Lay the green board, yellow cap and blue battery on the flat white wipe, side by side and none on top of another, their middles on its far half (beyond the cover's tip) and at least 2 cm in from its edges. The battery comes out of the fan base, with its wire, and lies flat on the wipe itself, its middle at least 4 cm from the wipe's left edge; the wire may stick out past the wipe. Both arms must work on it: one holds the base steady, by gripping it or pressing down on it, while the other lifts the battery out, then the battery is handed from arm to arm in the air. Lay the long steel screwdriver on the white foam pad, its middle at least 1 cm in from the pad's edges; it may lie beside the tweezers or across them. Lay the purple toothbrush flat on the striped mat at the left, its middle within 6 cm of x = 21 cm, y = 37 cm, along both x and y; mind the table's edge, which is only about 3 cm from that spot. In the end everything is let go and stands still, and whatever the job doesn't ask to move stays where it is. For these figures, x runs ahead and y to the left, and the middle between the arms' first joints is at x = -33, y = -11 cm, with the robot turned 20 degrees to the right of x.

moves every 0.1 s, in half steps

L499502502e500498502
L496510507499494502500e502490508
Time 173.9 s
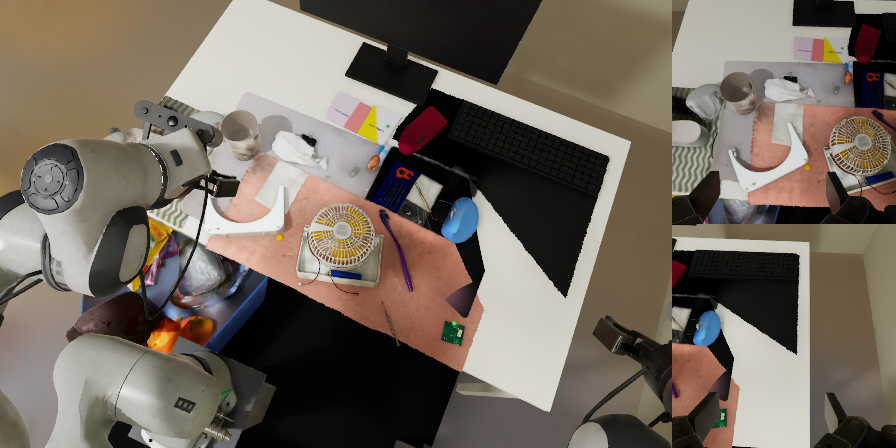C570 R612676272522586546592498460088e533635140 L446681343519588544592500461088e400634198

L494520516497488505500e506480517
L489532530498480507500e510464531
L486546543497474511500e515450546
L486558551497470513500e521438561
L490570554496468515500e526428574
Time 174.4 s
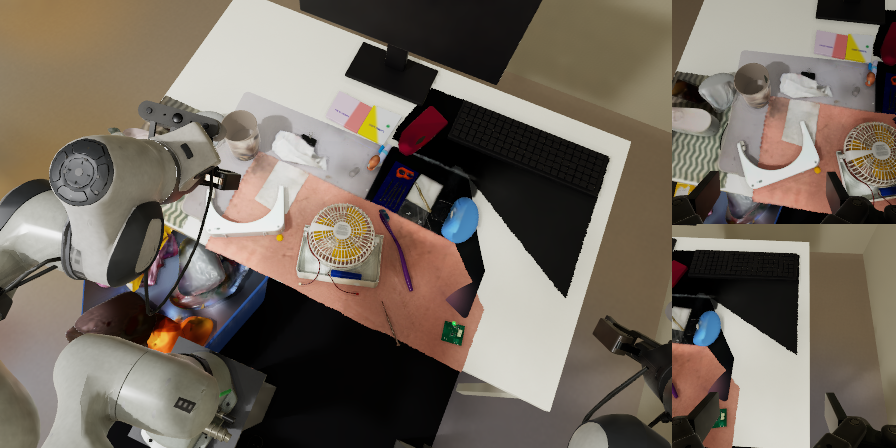C570 R612676272522586546592498460088e533635140 L443688348510589544596502473088e402628203

L497578556497466515500e530424587
L505588556497466515500e534422599
L513596554499468513500e537422610
L523606550501470512500e542426620
L531614542500472508500e545430627
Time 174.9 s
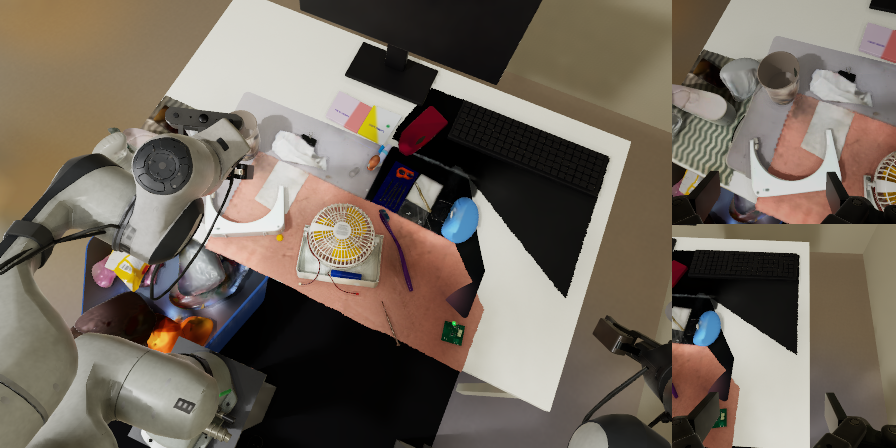C570 R612676272522586546592498460088e533635140 L442705356493590544599510494088e408616219

L543622531499476506500e549438632
L550630519499480502500e552448636
L557634505498482499500e554458637
L561638489495486495500e556468635
L564640474494488491500e555478633
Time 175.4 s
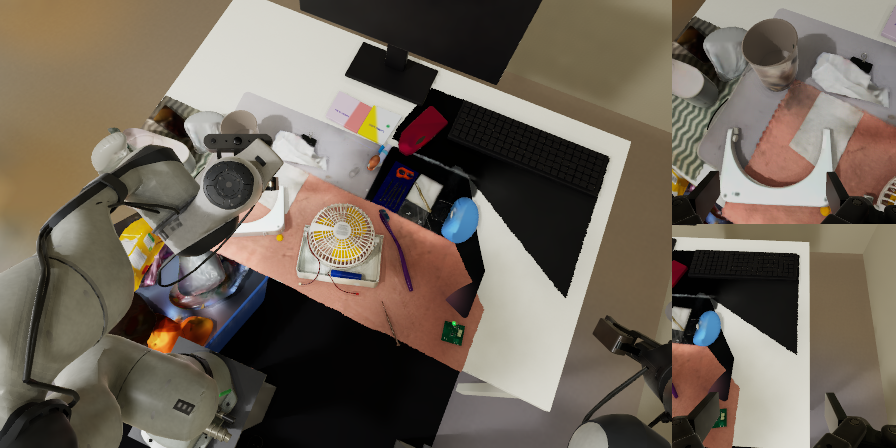C570 R612676272522586546592498460088e533635140 L450730358488590541599510507088e416607242

L565636462491488490500e554486627
L561630448489490488500e550494620
L560620440486490487500e547500610
L554608435485492487500e542506597
L546594435485492487500e537508584
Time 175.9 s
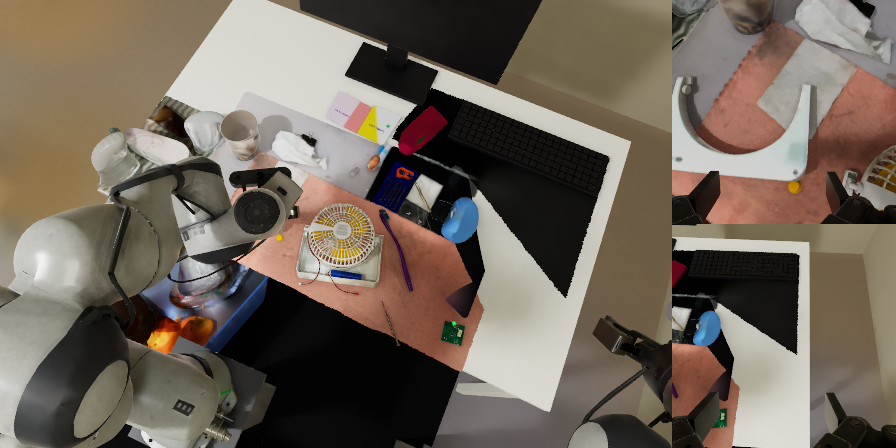C570 R612676272522586546592498460088e533635140 L459751348491594534599505513088e424606261

L539576441487494489500e531510569
L531558451490496492500e523510552
L523536466494498493500e516506533
L516518482e509504518
L513506493
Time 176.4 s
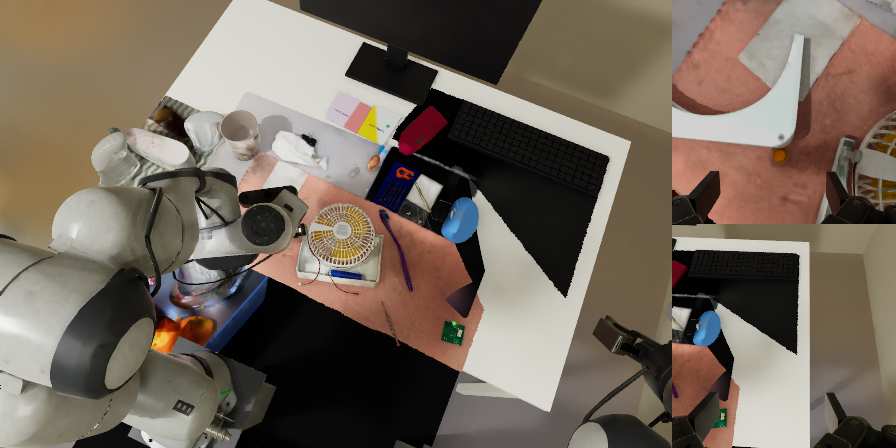C570 R612676272522586546592498460088e533635140 L464763339495596526599501515088e429608271

L508498500
L506496501
L504496501
L504496501
L504498501
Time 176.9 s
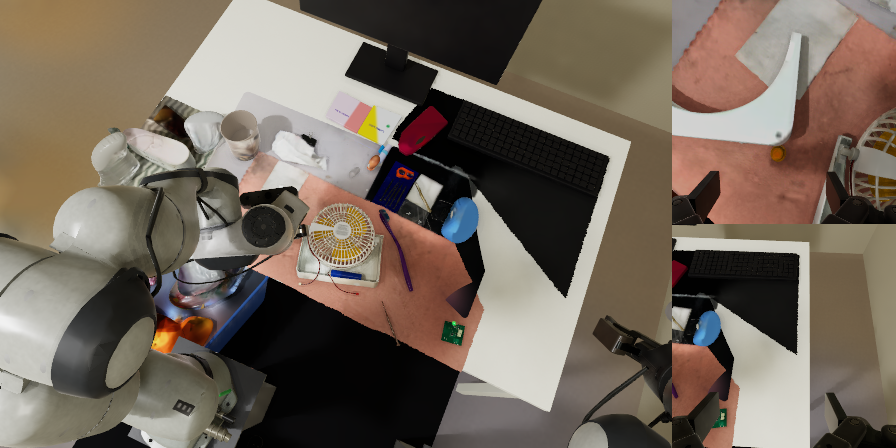C570 R612676272522586546592498460088e533635140 L465763339496596527599500515088e429608271

L502498501
L501498504
L501498504
L499498504
hold
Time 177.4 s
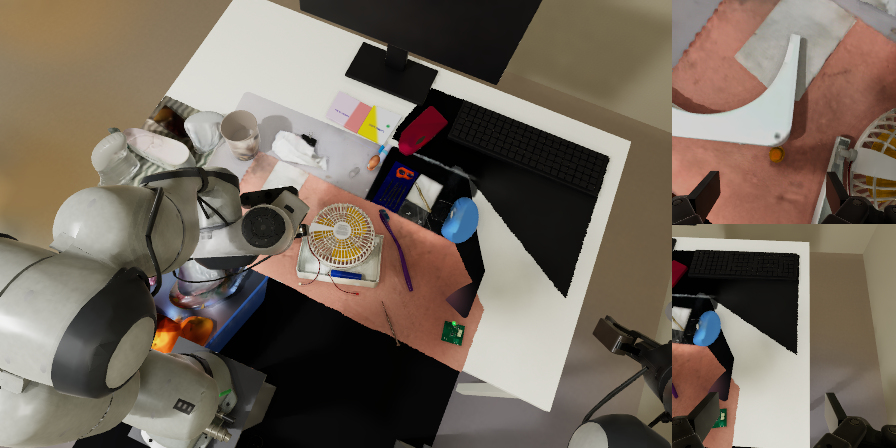C570 R612676272522586546592498460088e533635140 L465763339496596527599500515088e429608271

hold
hold
hold
L500508502487496499460
L499516506474494496460
L499524506462492495460
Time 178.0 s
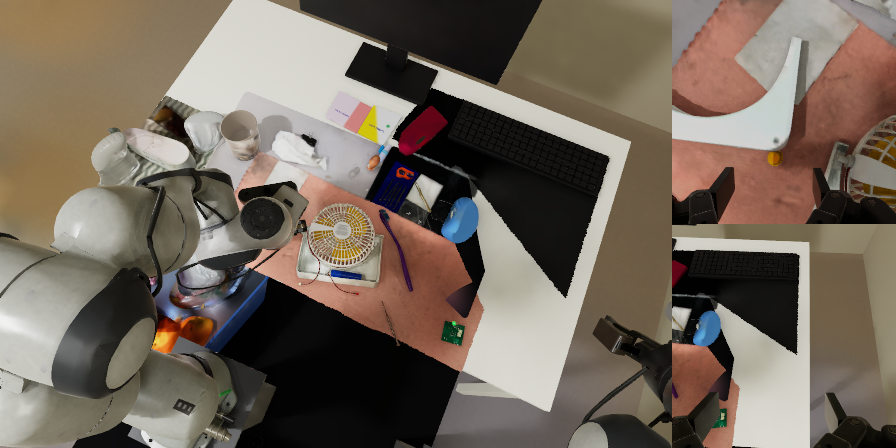C570 R612676272522586546592498460088e533635140 L465762341497597523598499518060e429608272

L497532503455494494464
L500546498462496497480
L505554497470498497487e536520561
L509556496479500499500
L508554492486502501500
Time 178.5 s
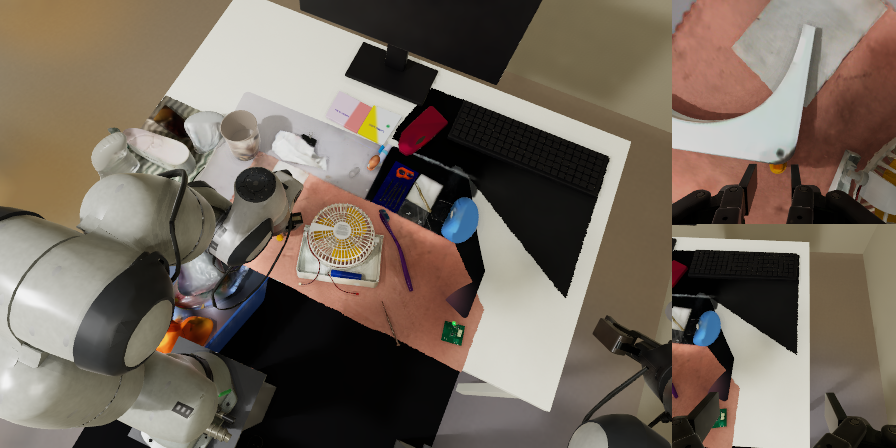C570 R612676272522586546592498460088e533635140 L464768343499600508598499521032e433610278

L508546492490502502500
L509536494494502499500
L507528494
L503524495
L501520494
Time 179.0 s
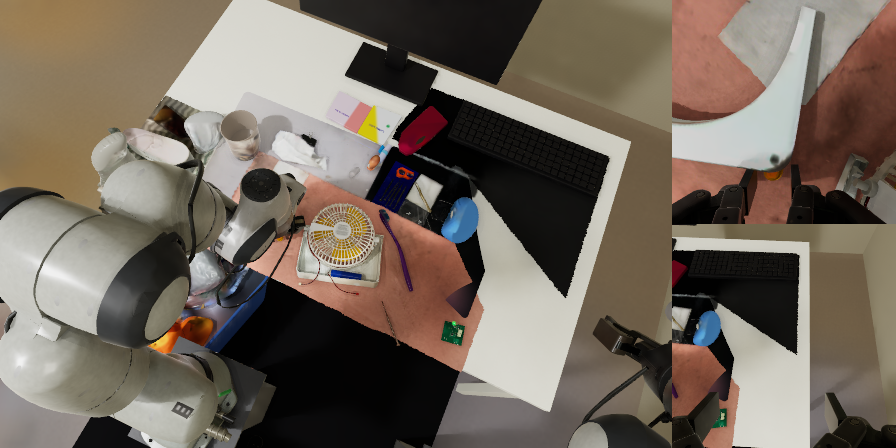C570 R612676272522586546592498460088e533635140 L465773342499600506598500521032e435612283

L501518496
L501518496
L499518496
L499518496
L499518496
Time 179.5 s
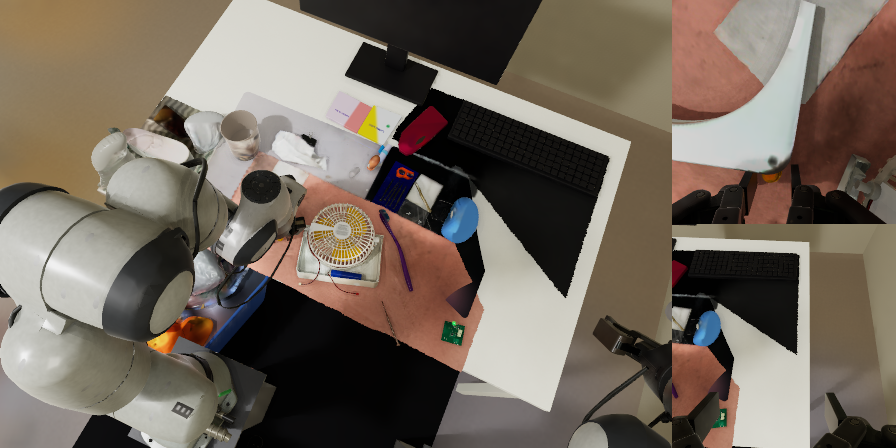C570 R612676272522586546592498460088e533635140 L465774342499600506598499521032e436612285

L499516496
L497514497
L497512497
L497514497
L497514497
L497512497
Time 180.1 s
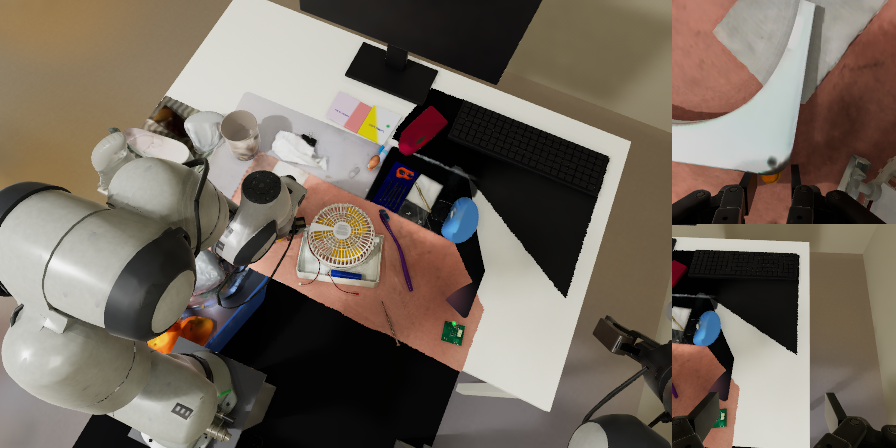C570 R612676272522586546592498460088e533635140 L465774342499600506598500521032e436613285

L497512497
L497512497
L497512497
L497512497
L497512497
L497512497
L497512497
L497506497
L497498497
L497498497
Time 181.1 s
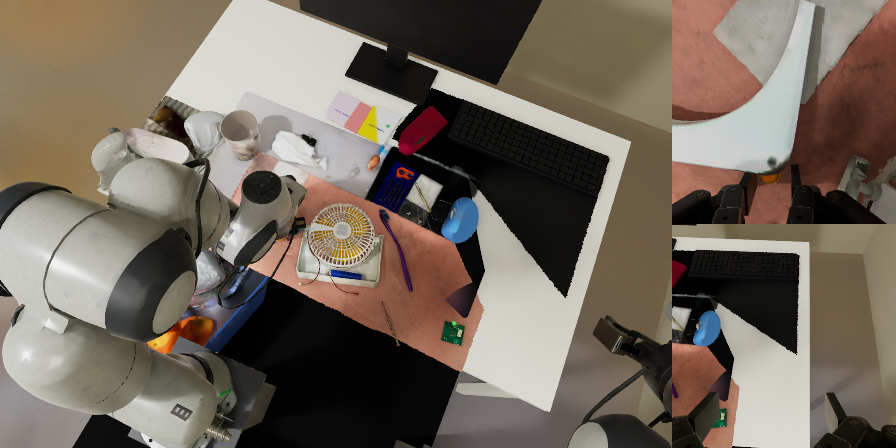C570 R612676272522586546592498460088e533635140 L465774342499600506598500521032e436613285

L497498497
L497498497498500500468
L497498497498500500468
L497498497498500500470
L498500492496500501485
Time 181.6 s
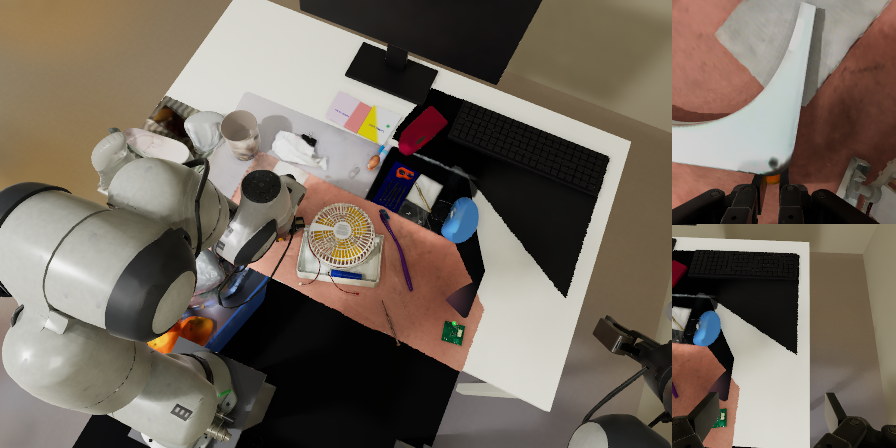C570 R612676272522586546592498460088e533635140 L465774343499600506598499521015e436613285

L498500492498500500485
L498500492498500500485
L498500492
L498500492
L498500492
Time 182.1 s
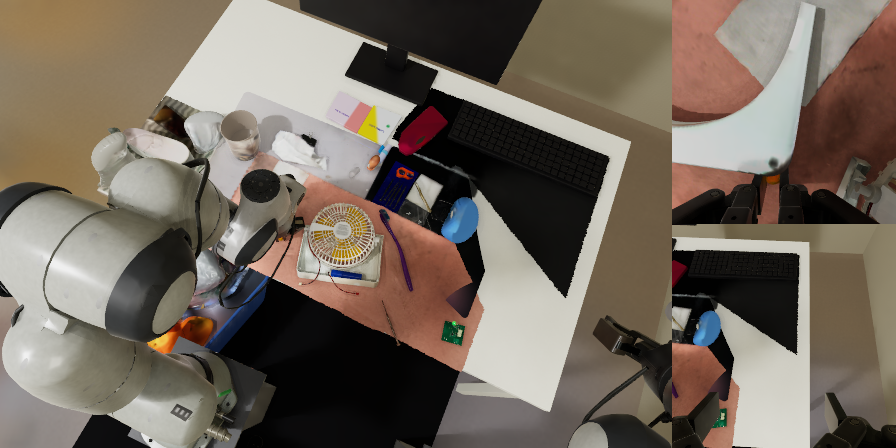C570 R612676272522586546592498460088e533635140 L465774343500600506598499521015e436612285

L498500492
L499486488
L500472484
L500448484
L502424489
L501402498
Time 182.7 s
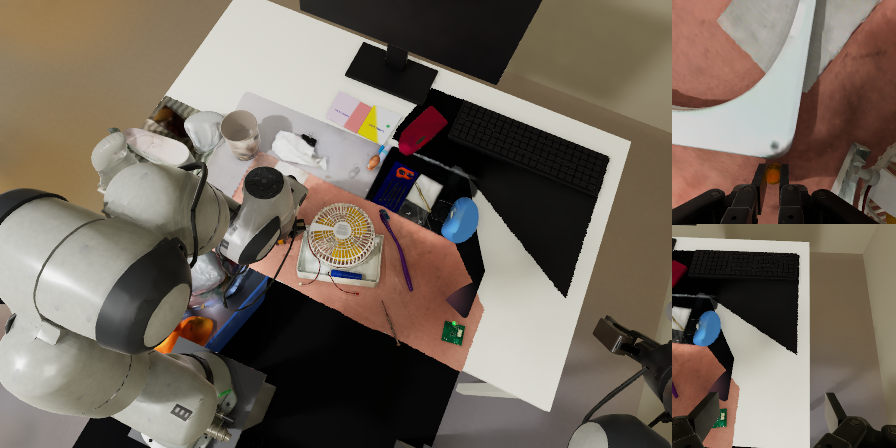C570 R612676272522586546592498460088e533635140 L465771340498600502598502521015e435611281

L499388504508500498490
L497408505508500498490
L495434503508500498490
L496460501507500496490
L496476501505500497490
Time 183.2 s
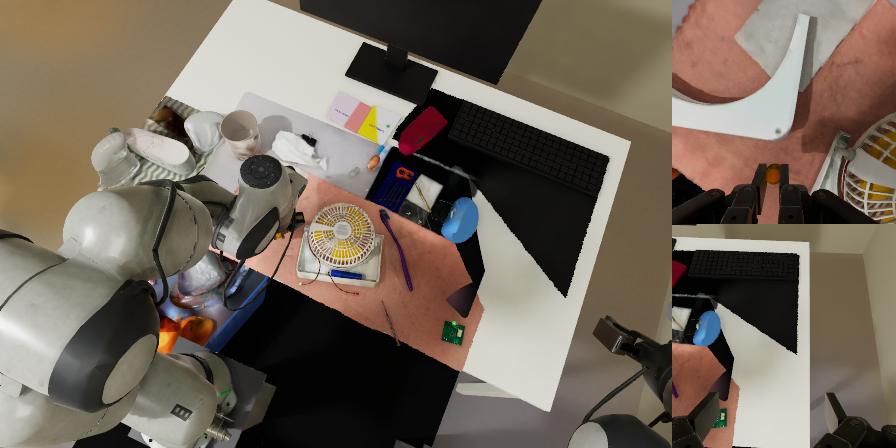C570 R612676272522586546592498460088e533635140 L465761340498600502598502521015e430607270

L499482502505500497490
L499480506508500498490
L500480508508500498490
L499482506506500499490
L499488504
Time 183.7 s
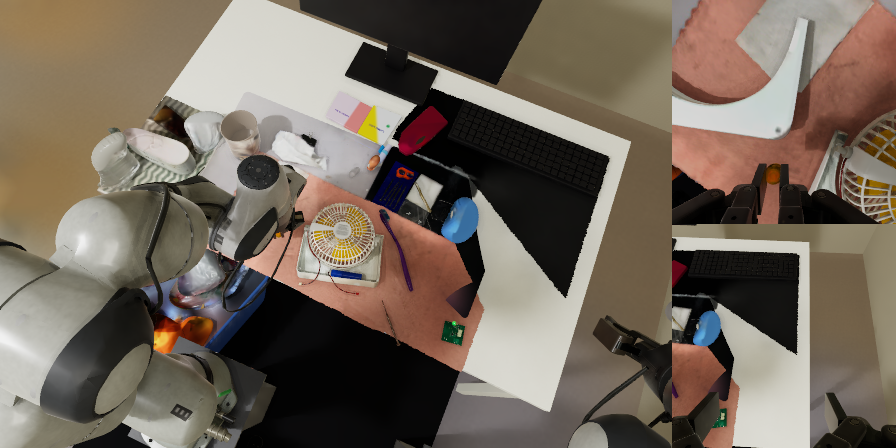C570 R612676272522586546592498460088e533635140 L465759340499600504598500521015e429607268

L499496502
hold
L499504502
L499504504
L499504504
L499504504
L499504504
L499504504
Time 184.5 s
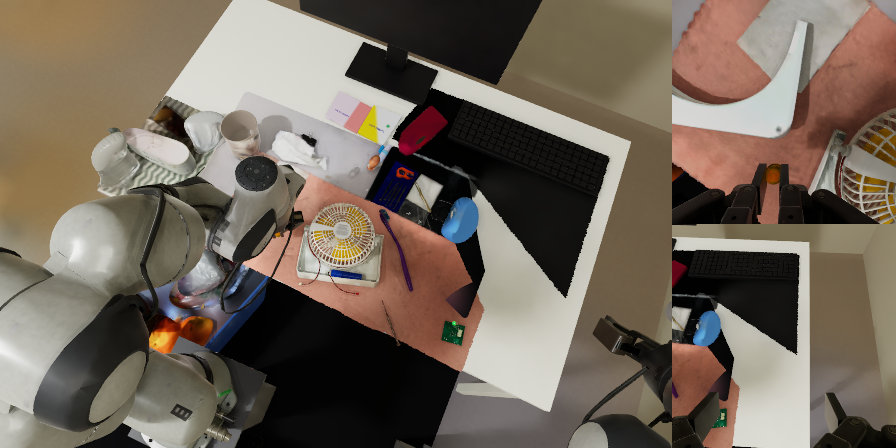C570 R612676272522586546592498460088e533635140 L465758340499600505598500520015e429607267

L499504504
L499504504
L501504514e506502515
L503504545498496500490e513508536
L505504589496492499490e523516569
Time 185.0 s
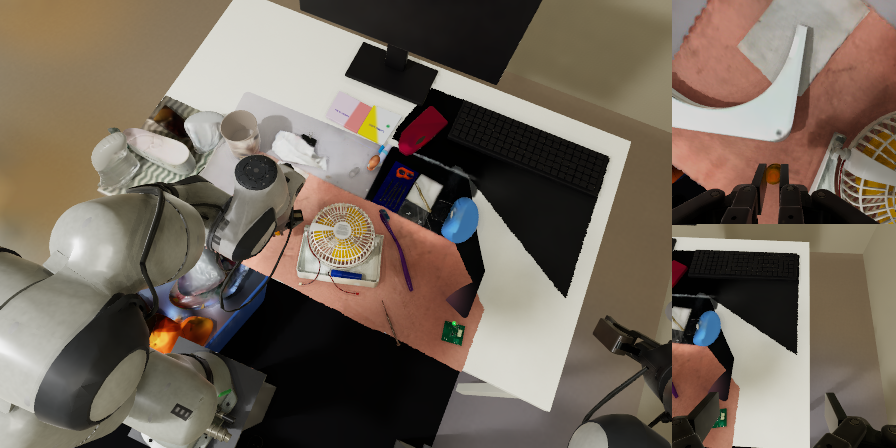C570 R612676272522586546592498460088e533635140 L465757342499600506598500521015e429607268

L503510637494490499490e534526605
L492520671489488498490e539540635
L483532685487488499490e541554653
L476542679485490499490e535562652
L478546654485492499490e529562635
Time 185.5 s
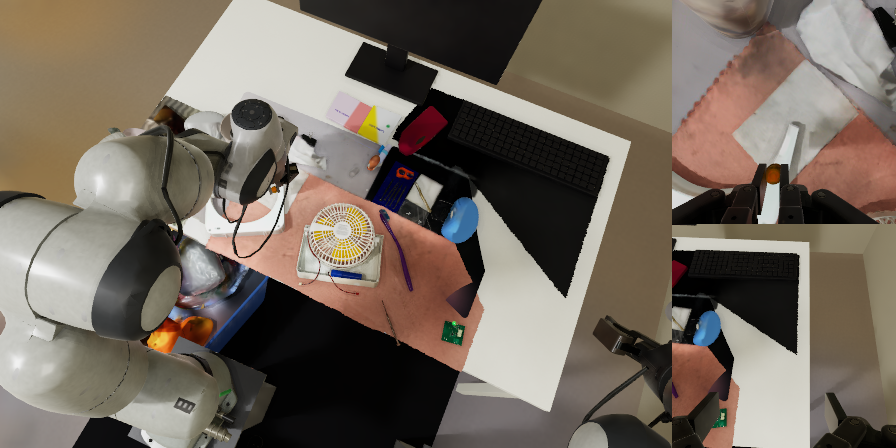C570 R612676272522586546592498460088e533635140 L461758371499600505596500529015e433612285

L488540610487496497490e523552603
L499528562489498497490e518536564
L507516527491500496490
L510506506491502498490
L510500498493502498490
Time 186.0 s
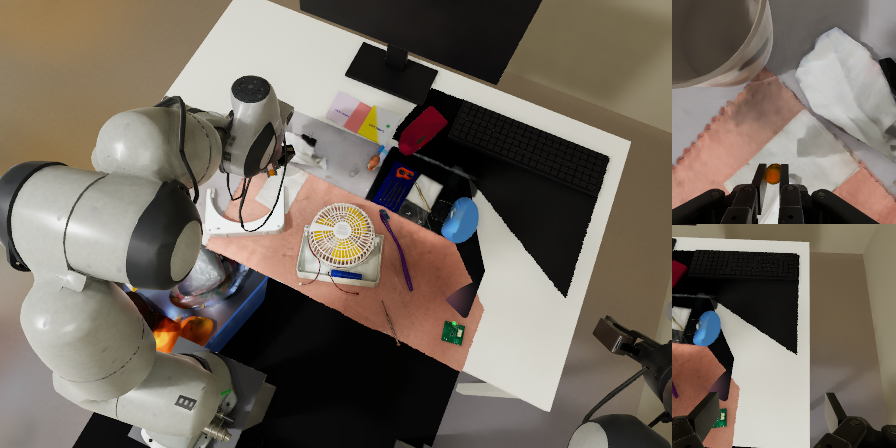C570 R612676272522586546592498460088e533635140 L459762382498600503595501531015e435618296

L510498498493502498490
L509498496493502498490
L508500498495502497490
L504500501
hold
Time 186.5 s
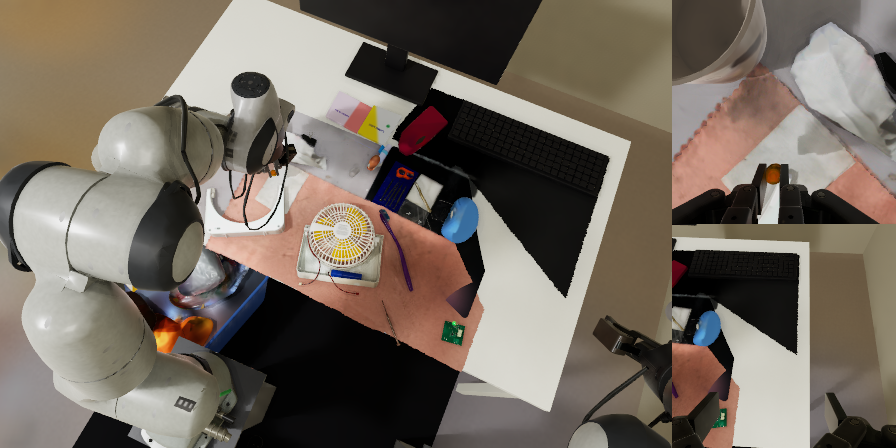C570 R612676272522586546592498460088e533635140 L460762381500600500595500531015e435618296

hold
L500504500
L500504500
hold
hold
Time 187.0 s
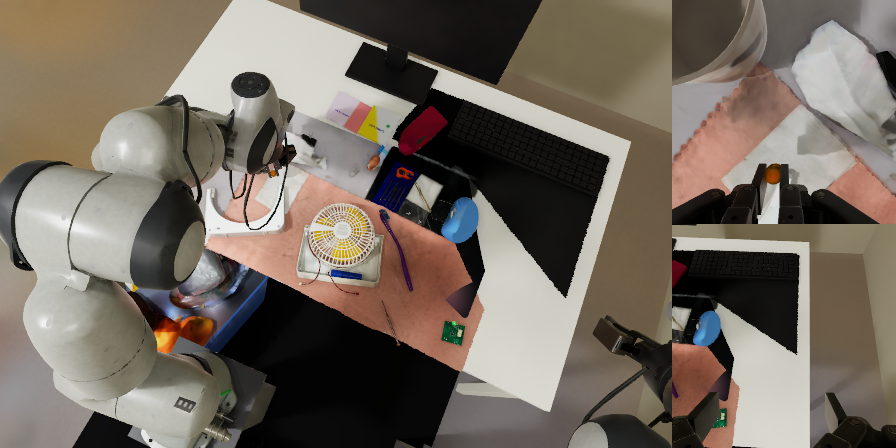C570 R612676272522586546592498460088e533635140 L460762381500600500595500530015e436618297

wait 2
L504530499
L505560497
L508562498
L506560501
L507550502
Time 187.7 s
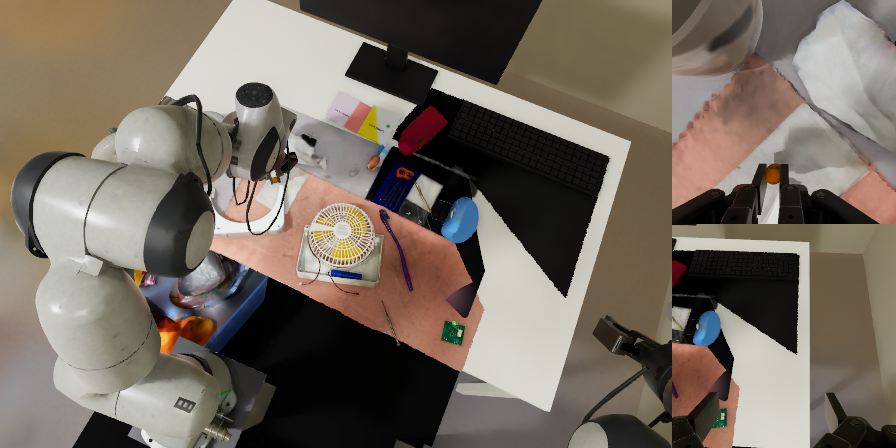C570 R612676272522586546592498460088e533635140 L461770380499600499595501530015e437621301

L506530507
L506514507
L506504507
L505500505
L505500503
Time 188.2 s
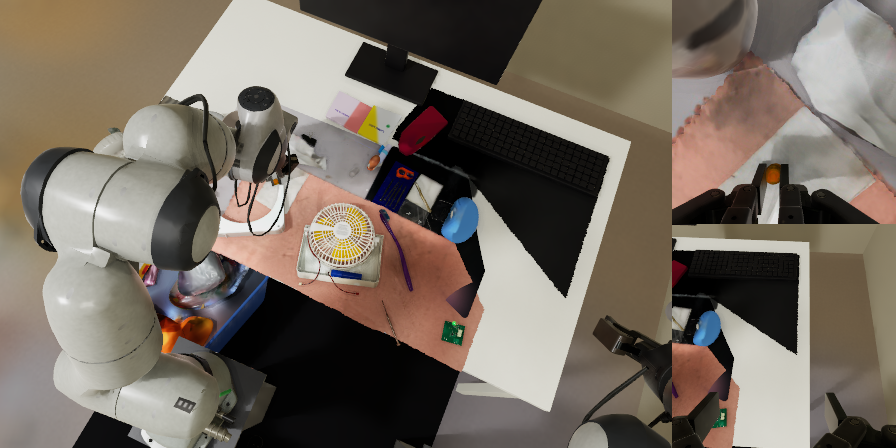C570 R612676272522586546592498460088e533635140 L461773381499600499595501530015e438623303

L505500503
L504502501502500500514
L504502499502500500512
L501502498500500500512
hold
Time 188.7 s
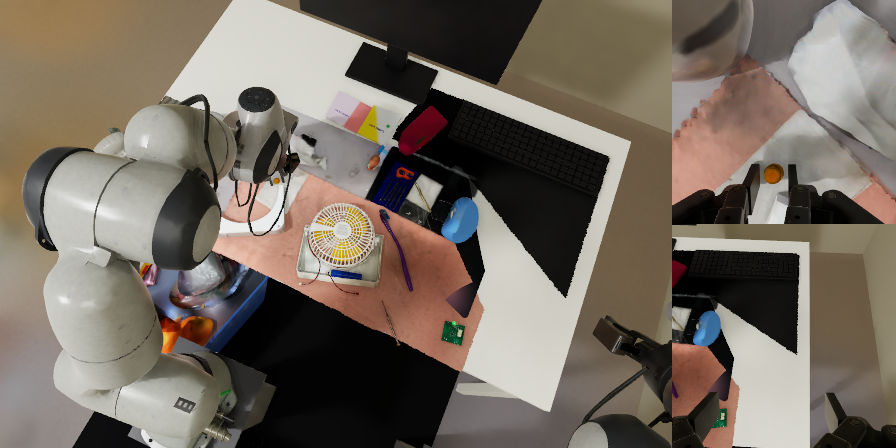C570 R612676272522586546592498460088e533635140 L461773381500600500595500530027e438623303

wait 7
L499474496
L499448496
L502404491500498500505
L505364486500498500505
L514338472498498500505
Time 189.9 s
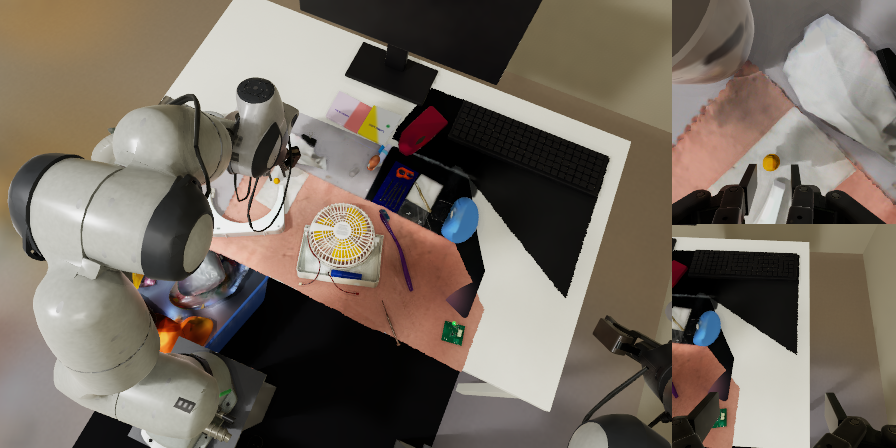C570 R612676272522586546592498460088e533635140 L462764382500600500595500530032e437619298

L521330458
L515374459
L506426464
L495470472
L491494480
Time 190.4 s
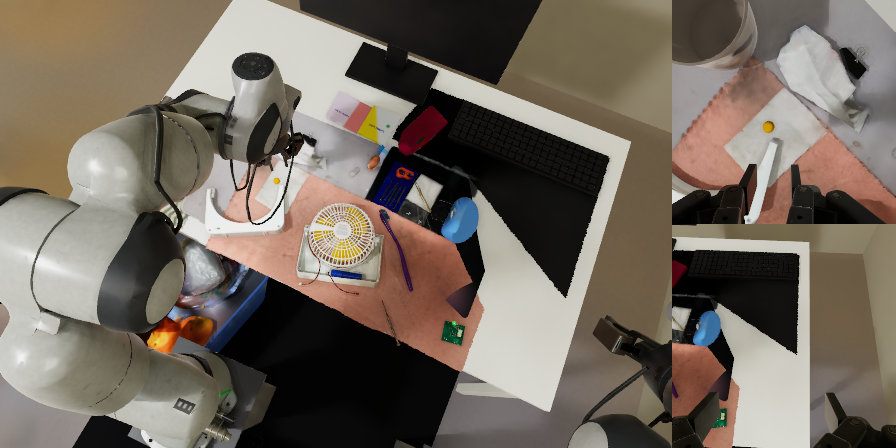C570 R612676272522586546592498460088e533635140 L466746378501600500595499530032e433612285

L492498485
L494494491
L495492495
L495492495
L495490497
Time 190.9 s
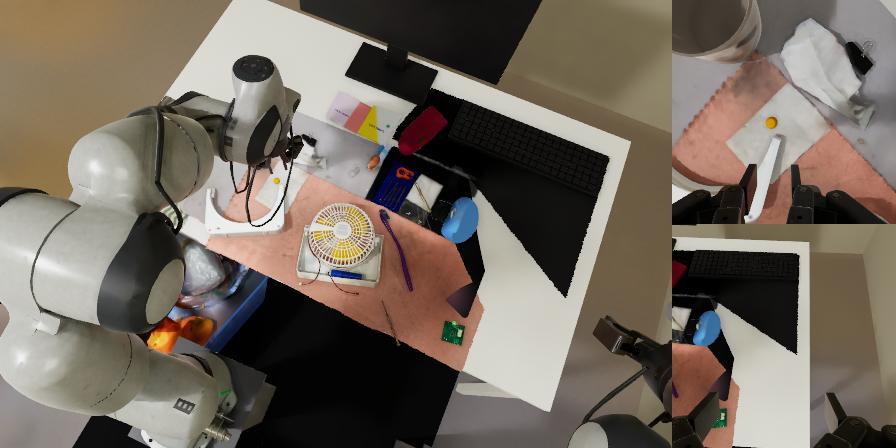C570 R612676272522586546592498460088e533635140 L465747377501600499595500531032e433612285

L496492499
L496492499
L496496501
L496500501
L496502501
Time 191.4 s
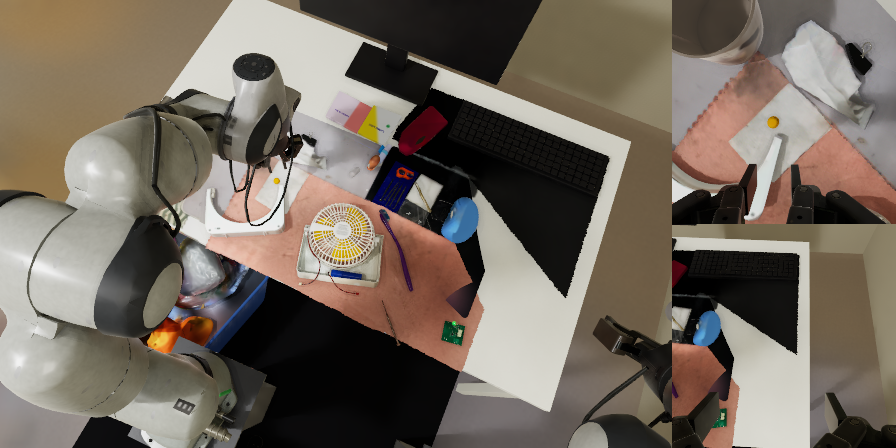C570 R612676272522586546592498460088e533635140 L465745377500600500595500531032e433612284

L498504499
hold
hold
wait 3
L518504500e505502503
L569512489502502500500e521506509
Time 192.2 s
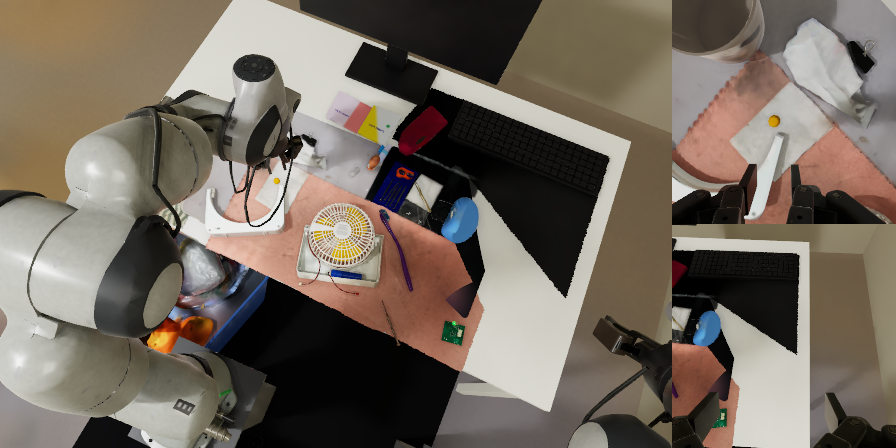C570 R612676272522586546592498460088e533635140 L466745376500600499595501531032e434612284

L642526467502504501500e543514516
L719542436e570524524
L779560401502506501500e594536533
L717556427e578534534
L722564407500506498500e591542535
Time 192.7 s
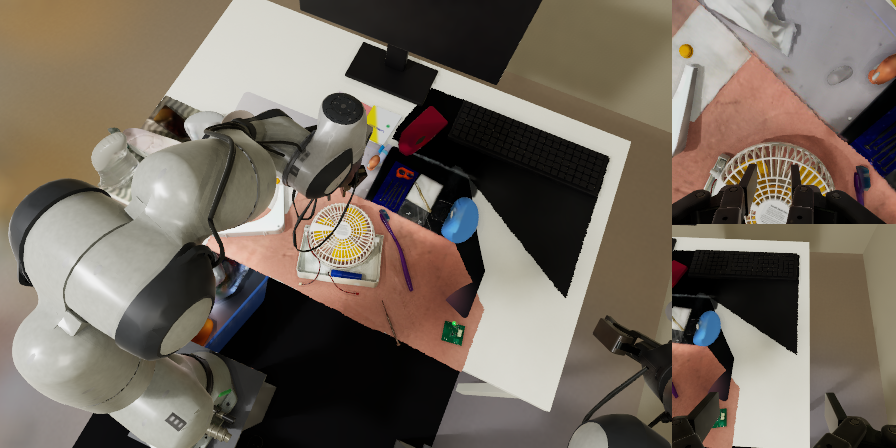C570 R612676272522586546592498460088e533635140 L503750359498600501596502528032e444614283

L718568389e596548530
L723570361499502496500e602550520
L669556393e580542517
L644552399e571540514
L596540439e551534514
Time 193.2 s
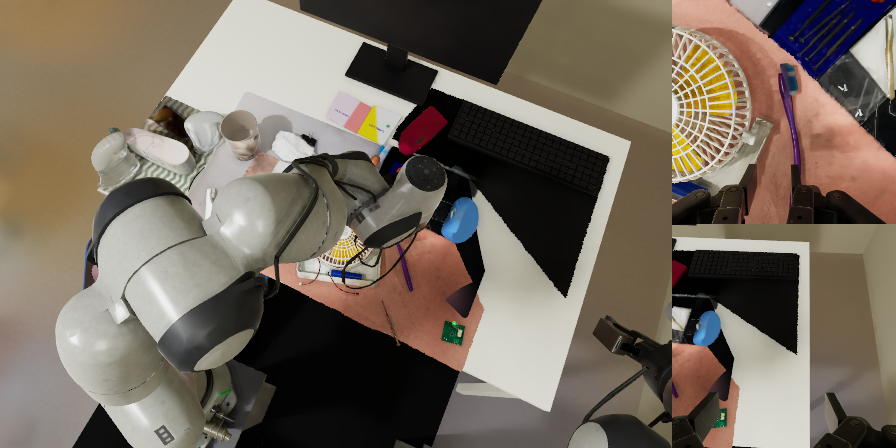C570 R612676272522586546592498460088e533635140 L534758334498600501597502526032e457619283

L561528473e535526516
L540522494
L525518508
L521516511
L519516512
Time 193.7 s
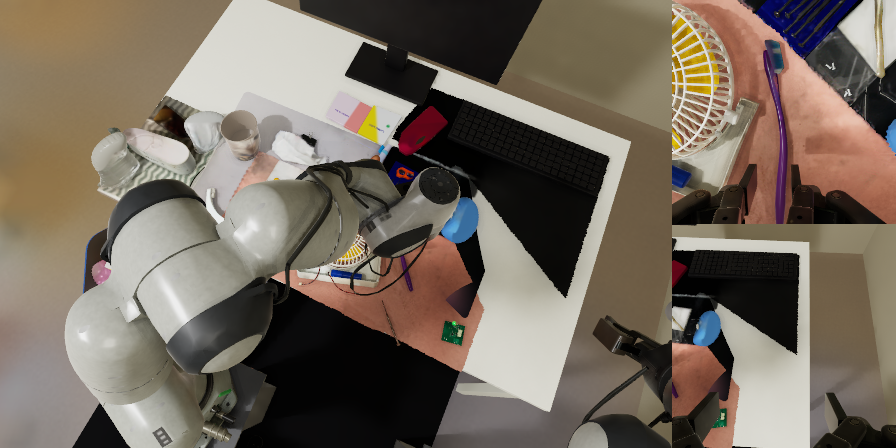C570 R612676272522586546592498460088e533635140 L539759330498600501597501526032e459620283

L519516512
L517516510
L514514507
L509508502
L504502499
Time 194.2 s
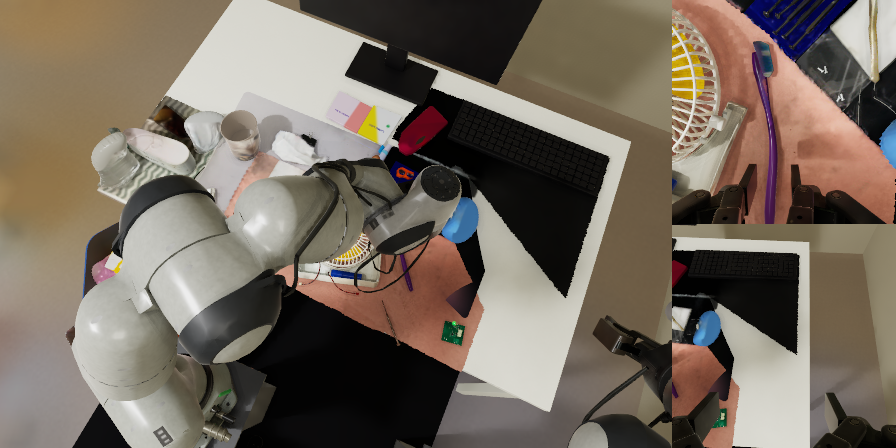C570 R612676272522586546592498460088e533635140 L541762332499600500596501527032e461622285

L501496498
L497494497
L497494497
L495496497
L495496497
L496496499
L496496499
L496496499
L496496499
L489502505
L482508513
L484526512
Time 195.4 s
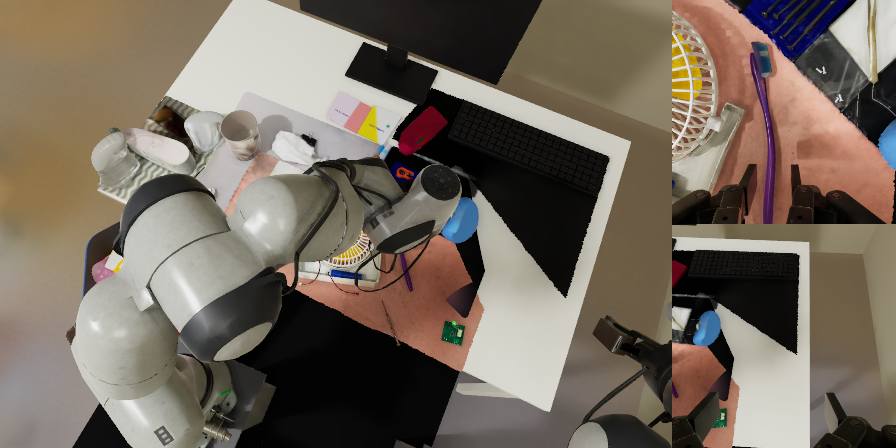C570 R612676272522586546592498460088e533635140 L541762333499600500596500527032e461623286

L486540510
L493548504
L497552503
L501552504
L501546506
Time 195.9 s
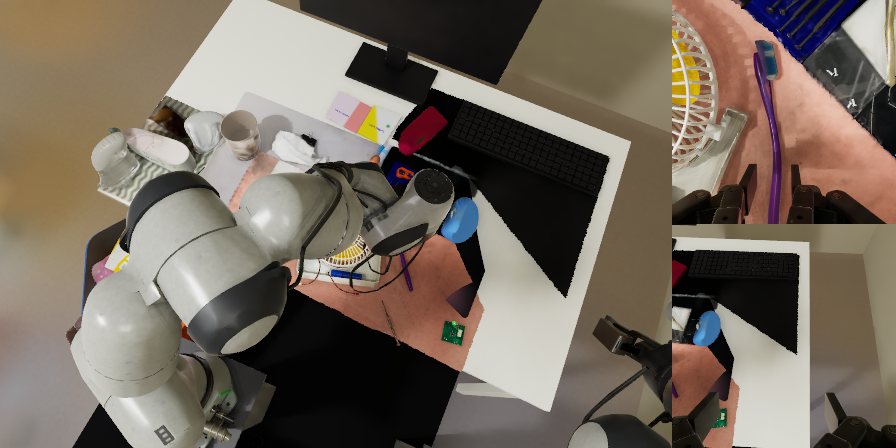C570 R612676272522586546592498460088e533635140 L539767333500600500596500527032e462624288

L502540508
L502536508
L502534508
L504536507
L504530507
